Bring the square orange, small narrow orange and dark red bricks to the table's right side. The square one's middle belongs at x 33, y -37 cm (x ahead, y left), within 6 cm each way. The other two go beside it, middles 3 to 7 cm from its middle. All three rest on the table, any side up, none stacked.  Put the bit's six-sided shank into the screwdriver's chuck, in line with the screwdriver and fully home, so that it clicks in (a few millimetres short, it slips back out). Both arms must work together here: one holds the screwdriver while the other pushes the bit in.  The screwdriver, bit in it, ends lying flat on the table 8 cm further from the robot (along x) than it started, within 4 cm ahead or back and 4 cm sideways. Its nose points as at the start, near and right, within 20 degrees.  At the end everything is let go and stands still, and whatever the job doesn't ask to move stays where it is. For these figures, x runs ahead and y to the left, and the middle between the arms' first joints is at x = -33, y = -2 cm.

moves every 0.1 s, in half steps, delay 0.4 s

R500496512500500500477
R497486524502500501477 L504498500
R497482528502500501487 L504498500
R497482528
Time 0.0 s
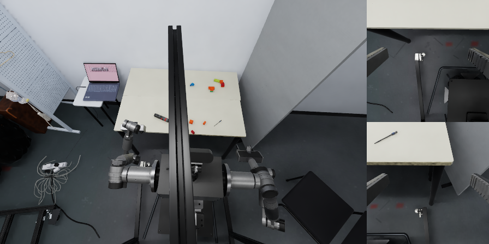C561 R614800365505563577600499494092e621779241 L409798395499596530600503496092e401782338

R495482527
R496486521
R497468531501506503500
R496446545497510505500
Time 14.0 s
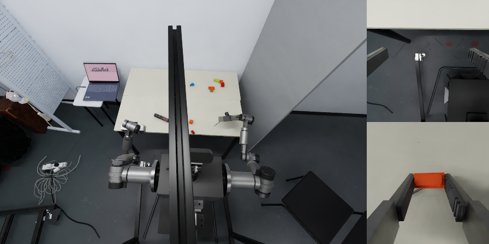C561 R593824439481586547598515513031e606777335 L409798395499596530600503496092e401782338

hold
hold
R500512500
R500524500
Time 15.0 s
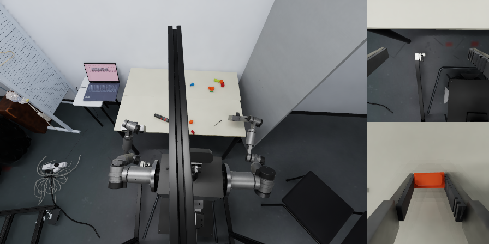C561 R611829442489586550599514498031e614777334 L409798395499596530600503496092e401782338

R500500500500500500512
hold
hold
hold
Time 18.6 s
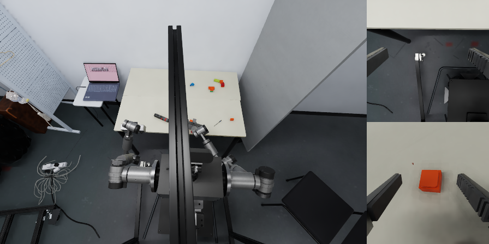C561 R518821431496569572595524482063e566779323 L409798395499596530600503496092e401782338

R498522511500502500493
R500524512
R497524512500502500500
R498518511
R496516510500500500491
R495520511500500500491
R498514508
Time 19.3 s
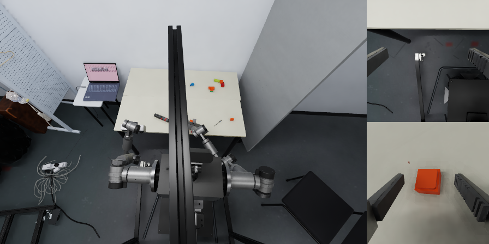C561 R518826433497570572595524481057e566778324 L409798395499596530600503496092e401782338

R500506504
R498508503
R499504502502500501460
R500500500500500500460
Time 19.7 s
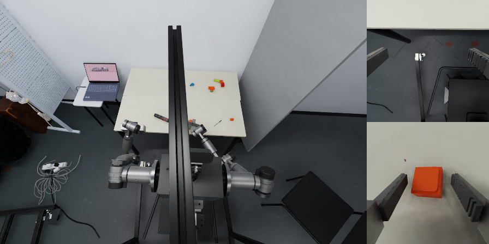C561 R517830435497570572595524480049e565776326 L409798395499596530600503496092e401782338

R500502500500500500461
R499500502500500500467
R500500500500500500467
R500498500500500500467
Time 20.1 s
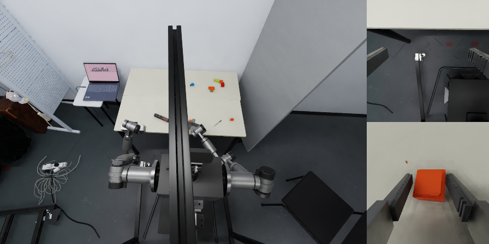C561 R517830436497569572595524481033e565776326 L409798395499596530600503496092e401782338

R500468500
R500438500
R517422503500484500490
R534412507500468500490
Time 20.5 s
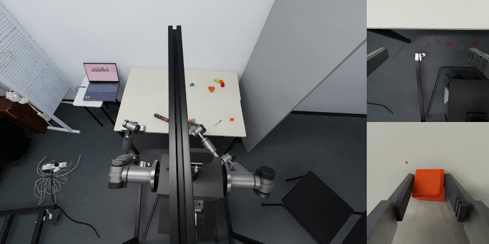C561 R517830436497569572595524481033e566776326 L409798395499596530600503496092e401782338

R561422512500476500490
R574432513499486502490
R545460507499494502490
R512490503
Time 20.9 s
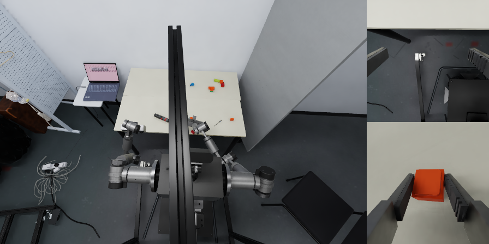C561 R518816437491569572597524490033e569777327 L409798395499596530600503496092e401782338

hold
hold
hold
hold
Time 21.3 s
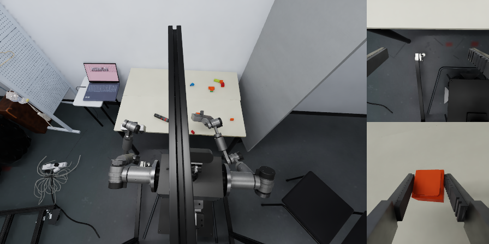C561 R530804439484569571597524499033e578779330 L409798395499596530600503496092e401782338

R514510504e508504498
R550536514497498498490e532508501
R596562526492494498490e559512503
R640572537491494499490e581514503
R675570540e597514499
R695556538e603510493
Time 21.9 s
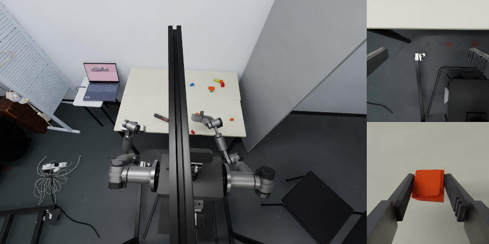C561 R532806439483569570597524499033e581779330 L409798395499596530600503496092e401782338

R701536532503504502490e601504489
R691518526508508502490e591502486
R655504515508508502490e569498486
R598498509504506500490e543496491
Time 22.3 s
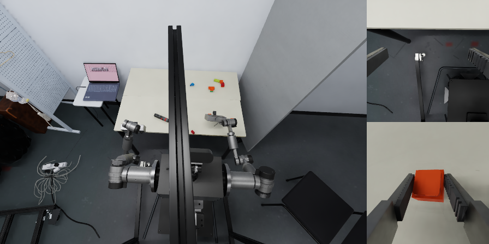C561 R563821447481573566597523502033e597782330 L409798395499596530600503496092e401782338

R537500504e515498498
R504500500
hold
hold
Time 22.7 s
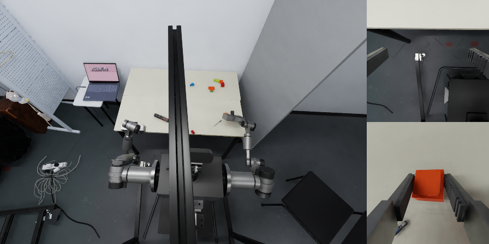C561 R600824452484569570597524499033e614782327 L409798395499596530600503496092e401782338

hold
R502512501
R500524500
R498528499
R500518500
R500510500
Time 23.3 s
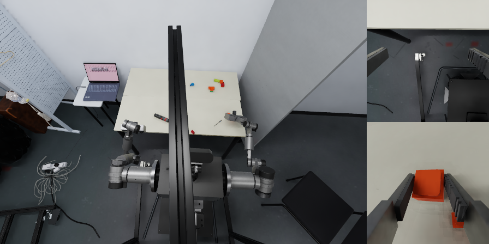C561 R603825452484569571597524498033e616782327 L409798395499596530600503496092e401782338

R500508500
R500506500500498500515
R500502500500498500515
R500500500500500500512
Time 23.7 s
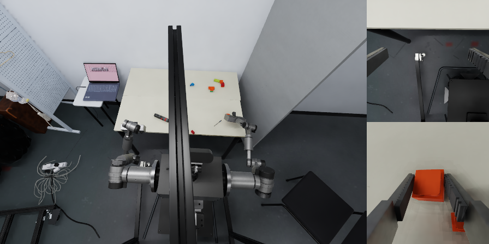C561 R603829452484569571597524498033e615783326 L409798395499596530600503496092e401782338

hold
hold
hold
R507468500
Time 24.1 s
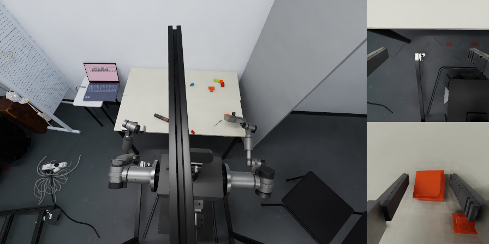C561 R602830452483569570597525499047e615782326 L409798395499596530600503496092e401782338

R514438499
R495420492497486493500
R471412482492472486500
R450416474493468484516
R435426465492466486516
R463460480495480492506
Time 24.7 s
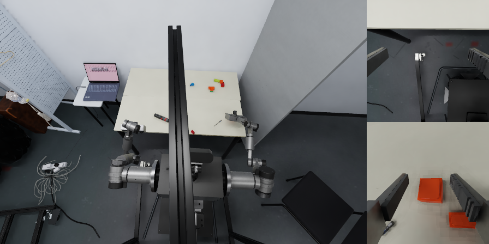C561 R603822451483570569597523501047e617781328 L409798395499596530600503496092e401782338

R493490496
hold
hold
hold
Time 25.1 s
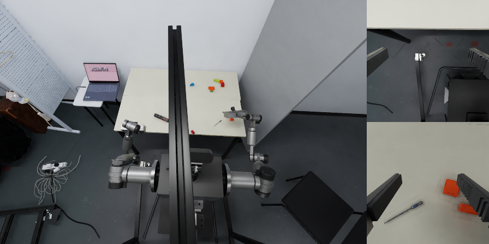C561 R592804446474575561596514523063e619776334 L409798395499596530600503496092e401782338

R465516488498496496500e484506499
R377554452490480489500e442520495
R281582405483464482500e398530487
R233578366485456479500e370532474
R236552349491454480500e366526462
R283520364497462486500e385514462
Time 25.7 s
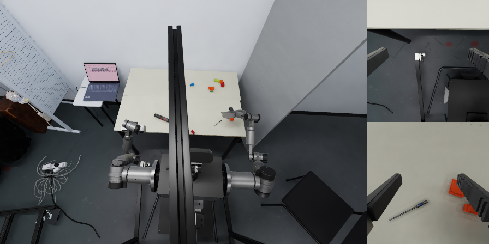C561 R586808443475577558596511526063e615777334 L409798395499596530600503496092e401782338

R362500411500476493500e425504473
R448498466499492497500e471500489
R491500495
hold
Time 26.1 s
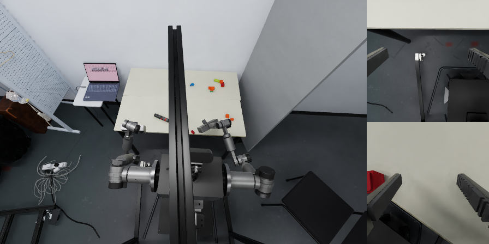C561 R532822415471586542584502555063e592782329 L409798395499596530600503496092e401782338

hold
hold
R500512500500496500485
R499524502500492500485
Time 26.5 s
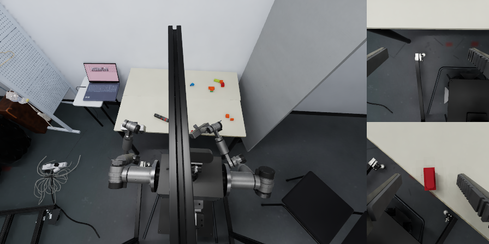C561 R520822407470587539580500560063e583783326 L409798395499596530600503496092e401782338

R498528503500492500493
R499522502500494500500
R498520503500496500484
R497526505500498500484
R495524504500500500492
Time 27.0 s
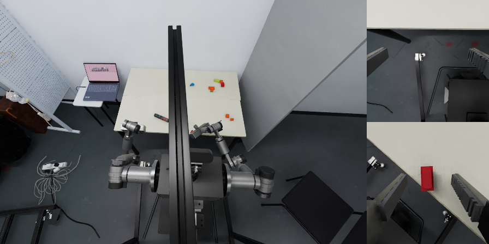C561 R521825408469587539578500562050e584783326 L409798395499596530600503496092e401782338

R496516502
R499510502
R499506502500500500465
R500502500500500500466
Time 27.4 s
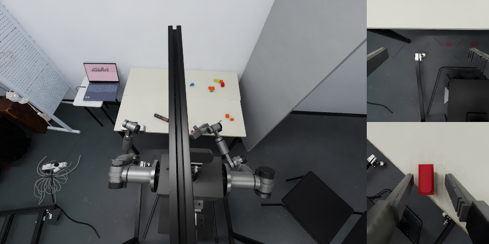C561 R520831409468587538577500564035e585784326 L409798395499596530600503496092e401782338

R500500500500500500477
R500500500500500500486
R500500500500500500486
R500500500500500500486
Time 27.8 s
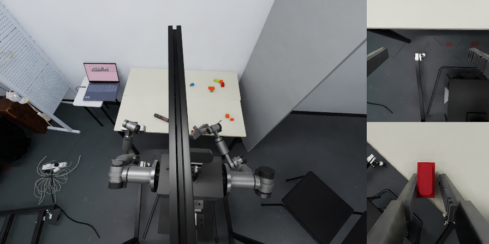C561 R520832409468587538577500564019e585784325 L409798395499596530600503496092e401782338

R500476500
R500452500
R510446506500516500490
R519446512500534500490
R527452517500536500490
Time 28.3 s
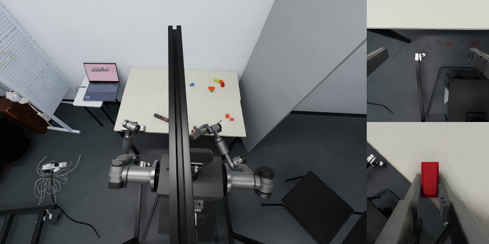C561 R520832409468587537577500564014e585784325 L409798395499596530600503496092e401782338

R537458520502536501490
R522476514502520501490
R503494502
hold
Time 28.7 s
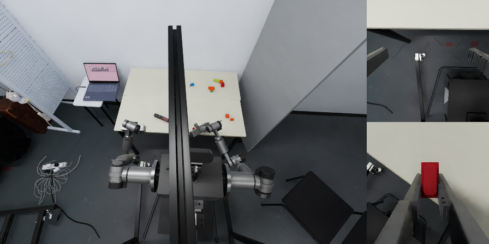C561 R523819411476587543587501549015e582782327 L409798395499596530600503496092e401782338

hold
R525508520498506499490e506496509
R593526571498522496490e531490526
R670540621499538497490e561484542
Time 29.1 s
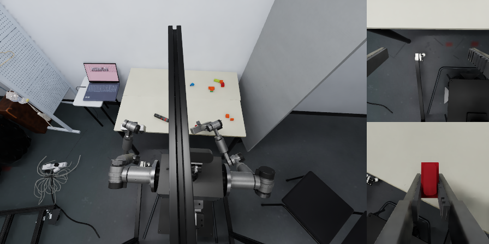C561 R526816413480587546592501540015e582780330 L409798395499596530600503496092e401782338

R725542638501548498490e580476549
R742532626500550500490e583470549
R713518593502542501490e570470539
R636506553503526502490e546480521
R551500520502510501490e516492508
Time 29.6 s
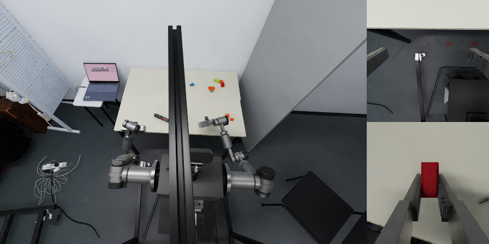C561 R552823430490588547598500521015e589778334 L409798395499596530600503496092e401782338

R508500502
hold
hold
hold
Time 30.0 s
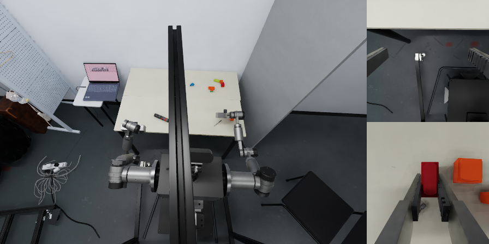C561 R590826448502587550600500495015e602773341 L409798395499596530600503496092e401782338

R500512500
R500524500
R500528500
R500520500
R500512500
R500508500
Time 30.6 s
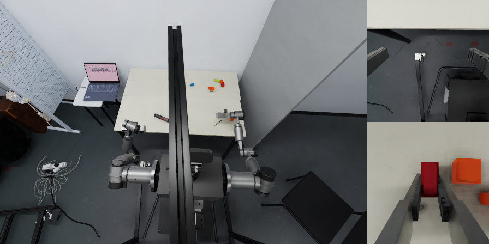C561 R590827448502587550600500495015e602773341 L409798395499596530600503496092e401782338

R500504500500500500515
R500502500500500500515
R500500500500500500510
hold
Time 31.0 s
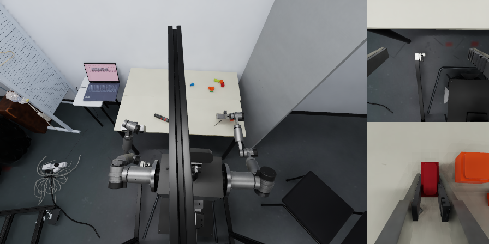C561 R590831448502587550600500494015e602774341 L409798395499596530600503496092e401782338

hold
hold
R500476500
R500452500
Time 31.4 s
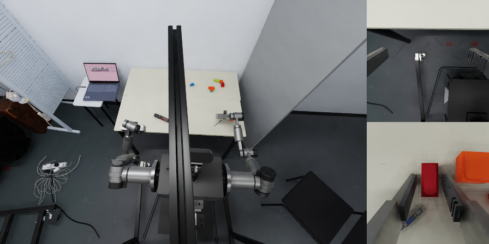C561 R590831448502587550600500494028e602773341 L409798395499596530600503496092e401782338

R495446492499516502500
R489448484496534502500
R481452474494536501507
R474456465496536500507
R484476481498520499500
R495494497
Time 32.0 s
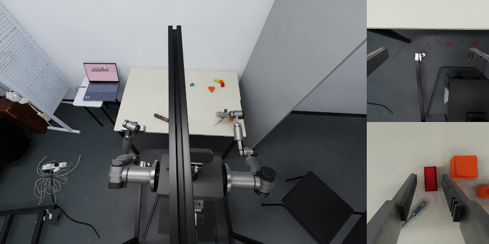C561 R589823446506588548599502485028e600772342 L409798395499596530600503496092e401782338

hold
hold
hold
hold
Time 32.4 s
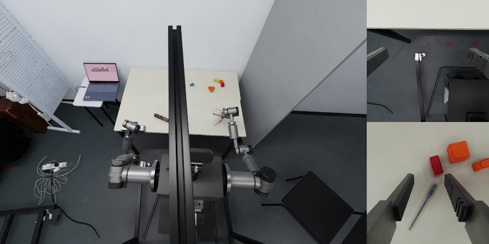C561 R585816441515589544594501466035e593770344 L409798395499596530600503496092e401782338

L502502501500498500500e502500501
L508504510499490497500e508500502
L518510520500482493500e516500505
L525516532501476491500e523502505
L531522538501468491500e531500507
L538526545501462491500e537500509
L542528550501460491500e540496511
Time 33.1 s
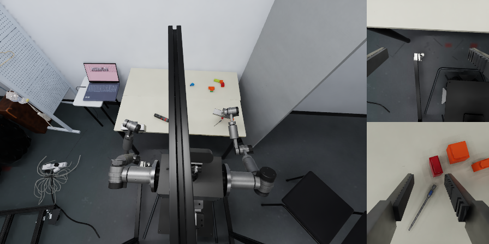C561 R585816441515589544594501466035e593770344 L411799397499596530600500503092e403782338

L547528553502456489500e545496511
L552530553504454490500e548494510
L556532553505456491500e548492510
L558530555507456493500e550490510
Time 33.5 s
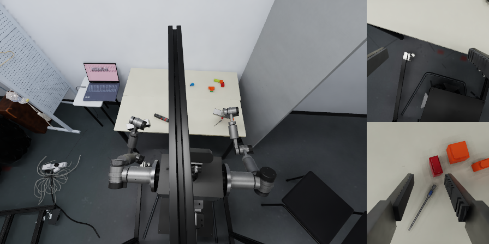C561 R585816441515589544594501466035e593770344 L417804406498595530596494527092e409782340

L559526553509458494500e552488511
L561522549510462495500e551488508
L561520547512464496500e549486509
L560516544512468496500e545486507
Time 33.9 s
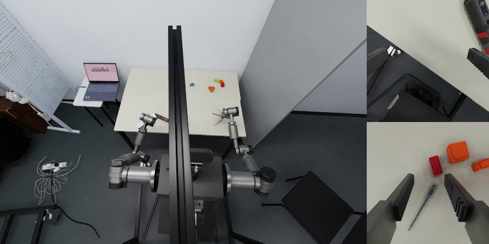C561 R585816441515589544594501466035e593770344 L430812419493595532577485562092e420781342

L557510537512474496500e542486505
L553506532514478497500e537486504
L547504527511482497500e531488503
L539502521509486496500e527488502
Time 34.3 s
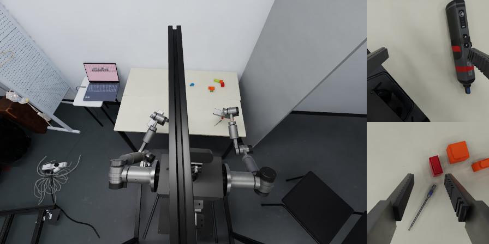C561 R585816441515589544594501466035e593770344 L443817429487592537556476579092e430778344

L529500518508490498500e519492500
L518502509504494500500e511496502
L508500502e503498499
hold
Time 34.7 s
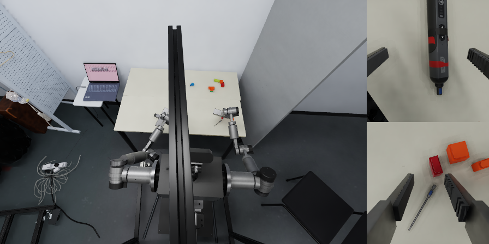C561 R585816441515589544594501466035e593770344 L452818435484589542544469584092e436776345

hold
hold
hold
L502510504500500500477
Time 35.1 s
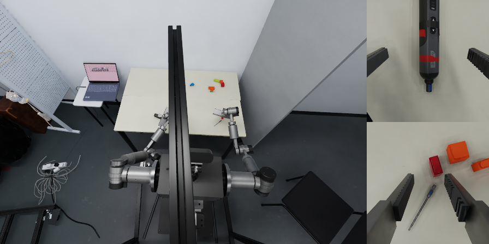C561 R585816441515589544594501466035e593770344 L455818436483588544541466585092e439775345

L505522508500500500477
L505524510500500500486
L505524510
L504524509500500500474
L501524510500500500475
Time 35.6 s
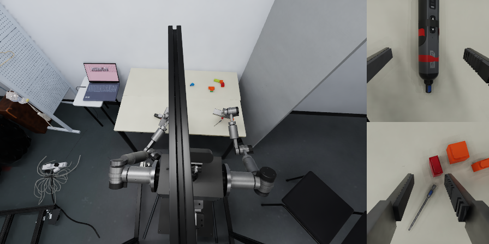C561 R585816441515589544594501466035e593770344 L456820437483588544541466585078e439775345

L499524509500500500486
L499524509
L500518507
L500510504
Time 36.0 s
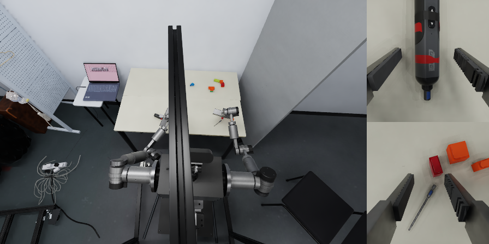C561 R585816441515589544594501466035e593770344 L457825440483588544541466584050e439774345

L500508504
L501506503500500500460
L500502500500500500460
L500500500500500500463
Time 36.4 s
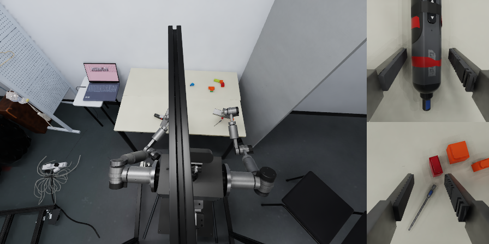C561 R585816441515589544594501466035e593770344 L457829441483588544542466584048e439774346

L500500500500500500467
L500500500500500500467
L500500500500500500467
L500476500
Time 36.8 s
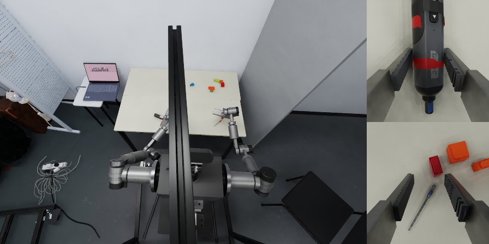C561 R585816441515589544594501466035e593770344 L457830441483588544541466584035e438774346

L500452500
L511444505508514498490
L524446507517530496490
L534454507518534494490
L540462508518532494490
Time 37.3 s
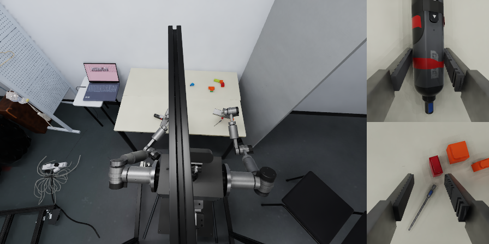C561 R585816441515589544594501466035e593770344 L456826441482589543541467585035e438775345

L523480505509518496490
L504496500
hold
hold
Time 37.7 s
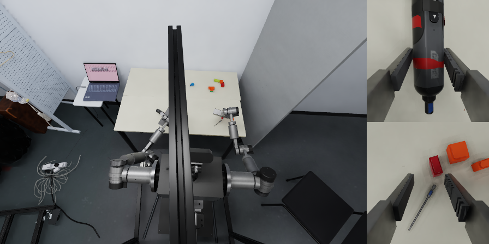C561 R585816441515589544594501466035e593770344 L462816442496583555556456570035e435777343

hold
L510500504502504501490e500500500
L534498514506516499490e495498504
L562494524511532497490e489498507
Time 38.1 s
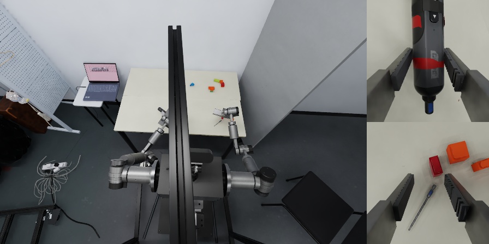C561 R585816441515589544594501466035e593770344 L464815443500582557559454567035e433779342

L584490531517544496490e485498509
L602484530520550494490e481496512
L610480523523552493490e479494515
L609474518524552491490e479494515
L599470511527546491490e480494513
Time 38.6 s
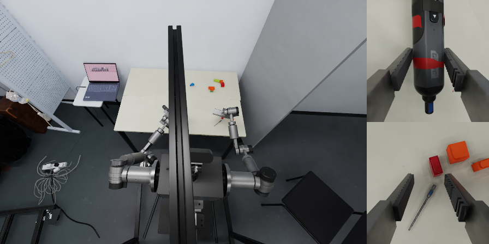C561 R585816441515589544594501466035e593770344 L475814447511578561569450552035e432778343

L584466505527538491490e479496511
L566470500521532492490e482496510
L547476501517522492490e488496509
L525484501510512495490e491498504
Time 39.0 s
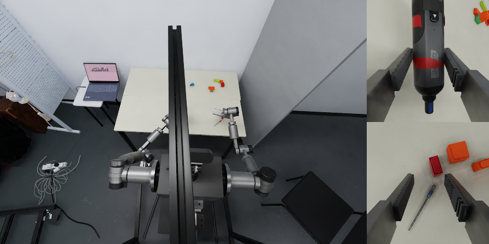C561 R585816441515589544594501466035e593770344 L498809451541565564579440512035e427777346

L507494500e496498502
hold
hold
hold
